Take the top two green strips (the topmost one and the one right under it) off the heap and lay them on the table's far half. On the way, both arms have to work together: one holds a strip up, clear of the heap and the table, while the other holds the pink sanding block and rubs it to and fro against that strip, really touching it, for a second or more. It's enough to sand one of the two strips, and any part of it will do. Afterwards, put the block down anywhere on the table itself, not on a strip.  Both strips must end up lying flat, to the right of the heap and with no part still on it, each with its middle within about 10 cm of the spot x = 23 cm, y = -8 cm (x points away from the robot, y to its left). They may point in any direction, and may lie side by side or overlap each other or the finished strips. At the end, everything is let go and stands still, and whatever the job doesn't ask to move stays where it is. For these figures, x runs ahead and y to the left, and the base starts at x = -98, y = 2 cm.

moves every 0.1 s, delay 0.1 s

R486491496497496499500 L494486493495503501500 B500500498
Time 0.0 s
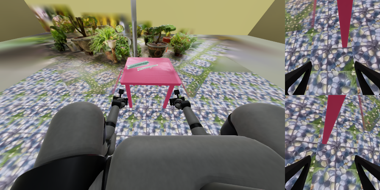C546 R585655384512566574598479504089e576601266 L448655385489568573598519496089e454600268

R474481492495491498500 L491471486490508502500
R467475490495489497500 L487464483488510502500
R469479487494489497500 L486463485489510502500
R467480486493488498500 L487462485489509502500
R467477488493488498500 L486461484488509503500
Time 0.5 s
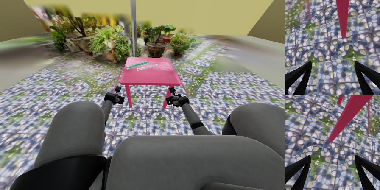C546 R571645379504572569595476520089e580600265 L442643376495580560596521481089e442594267

R467472491493488497500 L485460485488510503500
R465470492494488497500 L485460485488510503500
R465471491494488497500 L486463484488510503500
R465472489494488497500 L488466483487510502500
R464470489493487497500 L487467483487509502500
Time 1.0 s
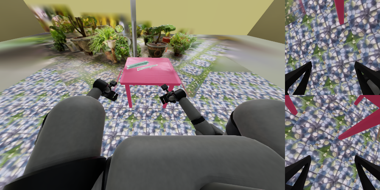C546 R552634372494581559587476542089e584594271 L435625368498591541591519462089e425577270

R462469490493487497500 L486467483488509503500
R466471493495489497500 L488472486490507503500
R469474494495490498500 L489478488492506502500
R470478493495490499500 L492482489493505501500e490458502
R470478493496490499500 L492485489493505501500e493459501
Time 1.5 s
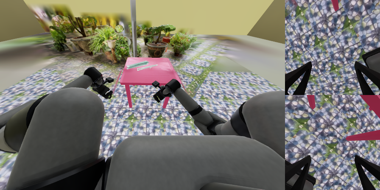C546 R535621367487588547576478562089e585586283 L429613360499597524584514448089e415555272

R471480492495491498500 L490483492494505502500
R472480494495491497500 L490482494494505501500
R473477496496491497500 L491484493494505501500
R471478496497491497500 L492485494495504501500
R469480494496490497500 L492487494495504501500
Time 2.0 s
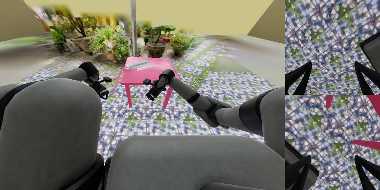C546 R519613361482592534563484576089e583572295 L426608354499599512579508439089e413539273

R469481493495490497500 L493488493495504501500
R468480494496490497500 L493489493495504501500
R467480494496490498500 L493488494495504501500
R479487496497494499500 L495492497497503501500e503485500
R478488495497493499500 L496492497497503501500e503486500
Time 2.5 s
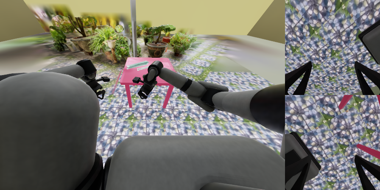C546 R504606357481596523549489586089e574557305 L422604351497600502575504434089e413531272

R473489491495491498500 L497491496497503500500
R467484491495490498500 L497491496497503500500
R474484498499493500500e483463509 L497494497498502500500
R481489498499495500500e486464505 L498496497498501500500
R485491498498496499500 L498497497498501500500
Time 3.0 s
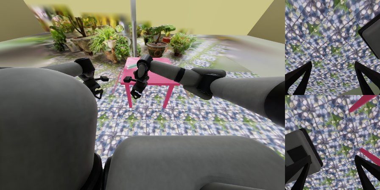C546 R493602352482598511537496593089e566544310 L421601349496600499572502431089e414527272

R484489499499495499500 L498497498
R482491496499495500500 L499497498498501500500
R487493498499496500500e488474500 L499498498
R490496499499497500500e489473499 L500498499
R491493500 L501498499
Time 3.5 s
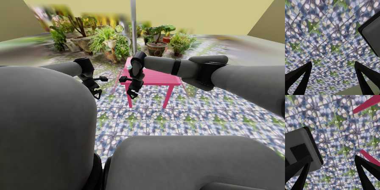C546 R487600350484598507531498595089e560533311 L419601348495600496572501431089e414526272

R490493500500497501500 L501498499499502499500
R490495497498497500500e490483498 L502498499
R491495499e488481497 L500498498
R493494500 L499498499
R495497500
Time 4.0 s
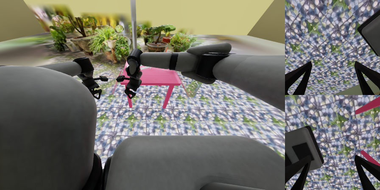C546 R484597350484599505528500596089e556526310 L419600348495600496571501430089e414525271

hold
hold
hold
hold
hold
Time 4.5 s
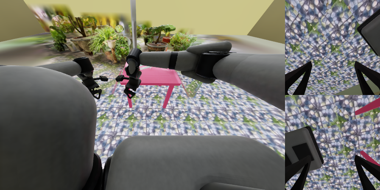C546 R483597350484599505528499596089e555525310 L420600348496600496571500430089e414525271

hold
B505499499
B510499498
B515499497
B518498496
B519498496
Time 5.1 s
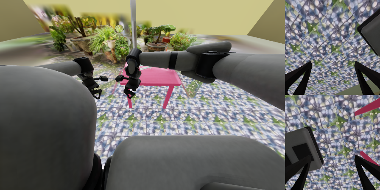C546 R483597350484599505528499596089e555525310 L420600348496600496571500429089e414525272

B519498496
B519498496
B519498496
B519498496
B519498496
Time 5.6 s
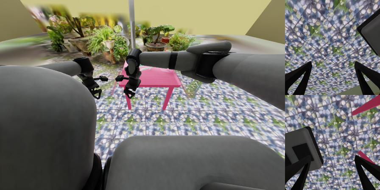C546 R483600349484599505527499596089e555528309 L420603346496600496571500430089e415528270

B519498496
B519498496
B519498496
B519498496
B520498496
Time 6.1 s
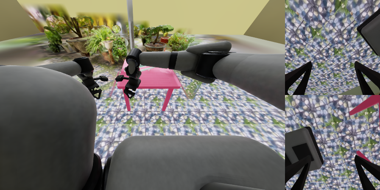C546 R483600350484599505527499596089e555527310 L419602347496600496571500430089e414528271

B520498496
B520498496
B519498496
B519498496
B519498496
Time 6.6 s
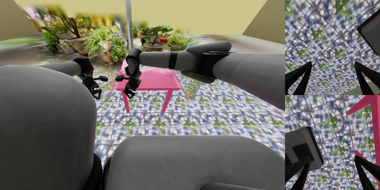C546 R483598350484599505527499596089e555526310 L419601348496600496571500430089e414526271

B519498496
B519498496
B519498496
B519497496
B519497496
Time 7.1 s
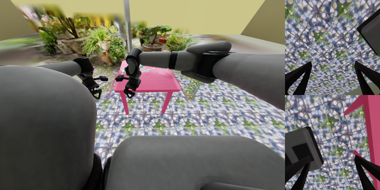C547 R480598347484599505528499596089e552526307 L417600345496600496570500429089e411526269

B519498496
B519498496
B519498496
B519498496
B519498496
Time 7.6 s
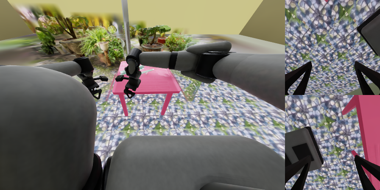C546 R482597349484599505526499596089e555525310 L419600346496600496572500430089e414525270

B519498496
B519498496
B519498497
B519498496
B519498496
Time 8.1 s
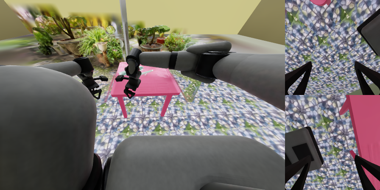C547 R482600347484599505527499596089e554528308 L418603345496600496571500430089e413528268

B519498496
B520498496
B520498496
B520498496
B519498496
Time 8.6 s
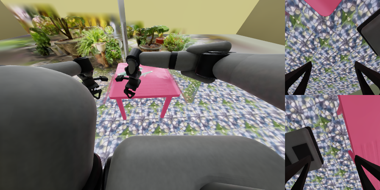C546 R483599349484599505529499596089e554527308 L419602348496600496570500429089e413527272

B519498496
B519498496
B519498496
B519498496
B519498496
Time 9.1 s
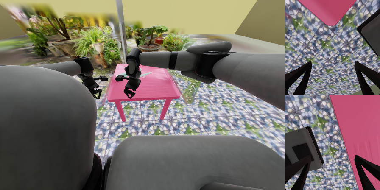C547 R483602348484599505528499596089e555530308 L420605346496600496571500429089e414531269

B519498496
B519498496
B519498497
B519498497
B519498496
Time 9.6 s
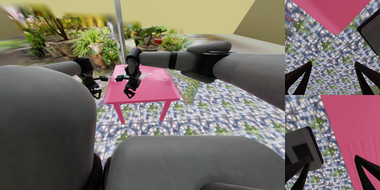C546 R484601351484599505527499596089e556528311 L421603349496600496571500430089e415529273

B519498496
B519498496
B519498496
B519498496
B520498496
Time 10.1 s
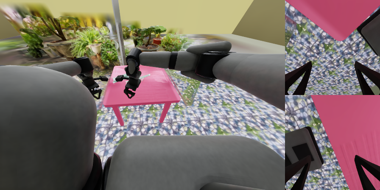C547 R482600347484599505528499596089e554528307 L418603345496600496571500429089e413528269

B520498496
B520498496
B519498496
B519498496
B519498496
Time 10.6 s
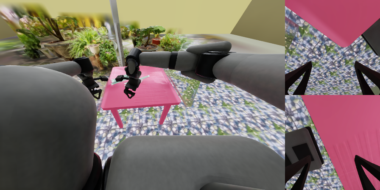C547 R482600347484599505527499596089e554528307 L418603344496600496571500430089e413528268

B519498496
B519498496
B519498496
B519498496
B519498496
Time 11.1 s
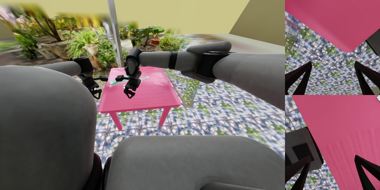C546 R482598349484599505526499597089e554526310 L418601345496600496572500431089e414526269

B519498496
B519498496
B519498496
B519498496
B519498496
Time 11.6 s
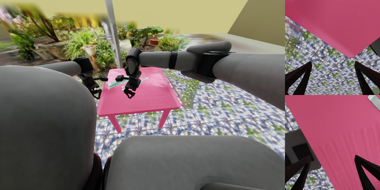C546 R480600354484599505526499596089e553528315 L417603351496600496572500430089e412528275

B520498496
B520498496
B520498496
B519498496
B519498497
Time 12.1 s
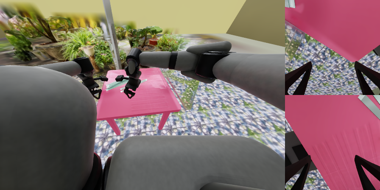C546 R484600349484599505527499596089e556528309 L420603346496600496572500430089e416528269

B519498496
B519498496
B519498496
B519498496
B519498496
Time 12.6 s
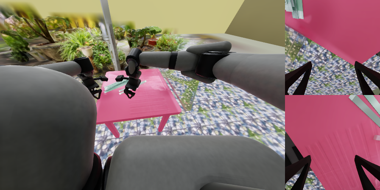C546 R484599348484599505529499596089e555527307 L420602346496600496570500429089e414528270

B519498496
B519498496
B519498496
B519498496
B520498496
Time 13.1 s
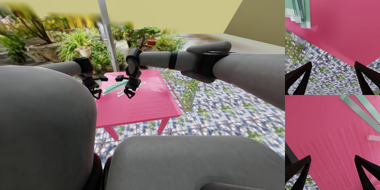C547 R483606346484599505528499596089e554534306 L419609344496600496571500429089e413534268

B520498496
B520498496
B519498496
B519498496
B519498496
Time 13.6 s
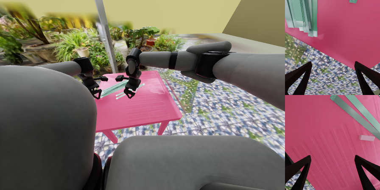C546 R481601348484599505527499596089e553529309 L417604346496600496571500430089e413529269

B519498496
B519498496
B519498496
B519498496
B519498496
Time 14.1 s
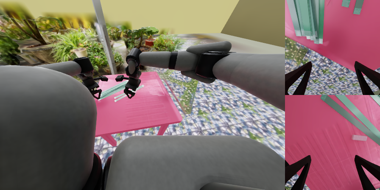C547 R484601348484599505528499596089e555529308 L420604346496600496571500429089e414529270

B519498496
B520498496
B520498496
B520498497
B519498497
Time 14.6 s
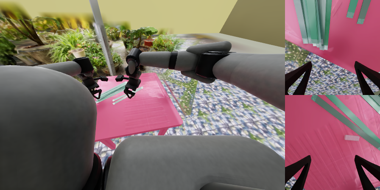C547 R484601348484599505527499596089e556529309 L420604346496600496571500430089e416529269

B519498496
B519498496
B519498496
B519498496
B519498496
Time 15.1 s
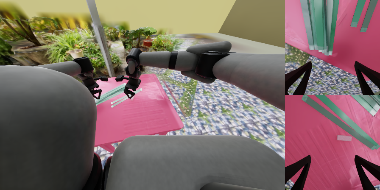C546 R482599351484599505527499596089e554527311 L418602349496600496571500430089e413527273

B519498496
B514499497
B510499498
hold
hold
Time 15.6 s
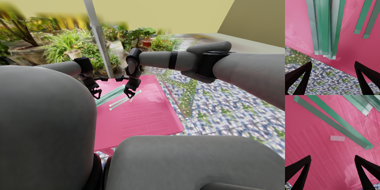C546 R481597348484599505527499596089e553525309 L418600346496600496571500430089e413526269

hold
hold
hold
R500508504500501500492 L498509505500501499469
R499516507500503500492 L497518509501503498469
R498522506499503501488 L496521511502504498460
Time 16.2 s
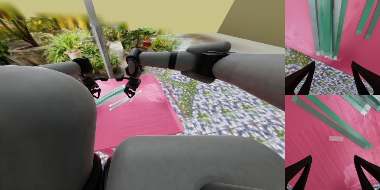C546 R481599350484599505529500596083e553526309 L417601347496600496571500429066e413526270

R497523504500503501493 L497523509502503498474
R498521505500503500492 L497521508502502499470
R497519504e491505500 L498519507502502499483
R496518502e491503499 L500518505501501499488
R496514500500501500500 L499515503
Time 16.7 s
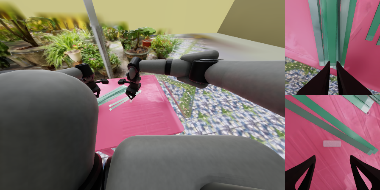C546 R481609353484599506533500594069e550531309 L415610351499600499567500426012e413532272

R495508499 L500510502
R496508498 L500508502
R497508500 L499507502
R497509500 L500508501
R497509500 L500508501
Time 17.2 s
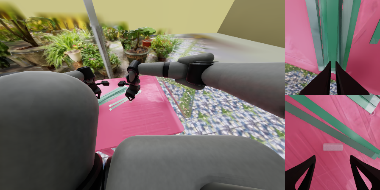C546 R480612353483598505534501594069e548533309 L415614351500600499567499426009e413534272

R498509500 L499508502
R498507500 L499506502
R498506499 L499504501
R498505499 L499503502
R499504499 L499502502
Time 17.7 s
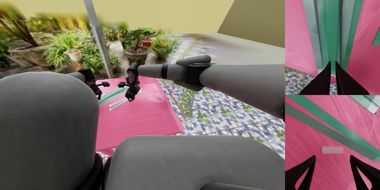C546 R479615353484598506534500594069e547534309 L415617351500600498567499426009e413536273

R499504499 L499502502
R499503499 L499501501
R499503499 L499501501
R499502499
R499502499
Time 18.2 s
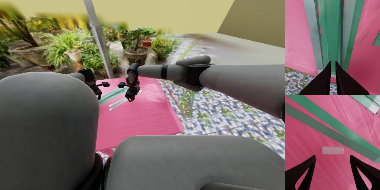C546 R479616353484598506534500594069e547534309 L415617352500600499567499426009e413536273

hold
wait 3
L500501500
L500502500
L500503500
L501503500
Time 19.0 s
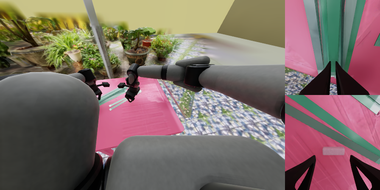C546 R479616352484598506534500594069e547535309 L415618352499600499567500426009e413536273

L501503501
L501503500
L500504500
L500504500
L500503500
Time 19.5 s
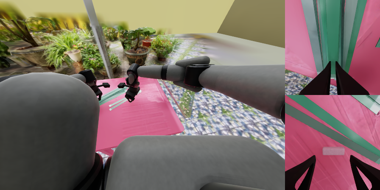C546 R479616352484598506534500594069e547535309 L415619352499600499567500426009e413537273

L500504500
L501505500
L500500500
L500500500
hold
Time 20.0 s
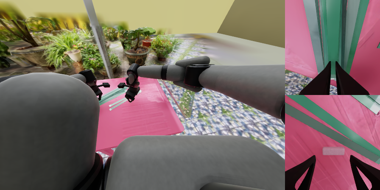C546 R479616352484598506534500594069e547535309 L415619352499600500567501426009e413537273

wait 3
R500501500 L501495499
R499503501 L500490499
R499504501 L501491498
R499504499 L501491499
R499504499 L501495498500500500523
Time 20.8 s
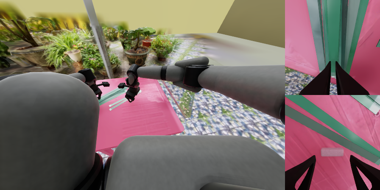C546 R479617353484598506534500594069e546535309 L415617353499600500567501426009e413537273

R499505500 L501498497500500500523
R499505500 L500502497500499500513
R498504498 L501505498
R498504498 L501506499
R498504498 L501509498
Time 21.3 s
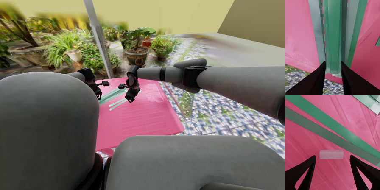C546 R479619354484598507534499594069e546536309 L415616353498600501567502426031e413536273

R498504498 L501509498
R498504498 L500507498
R498503498 L500503499
R499502498
R499500498
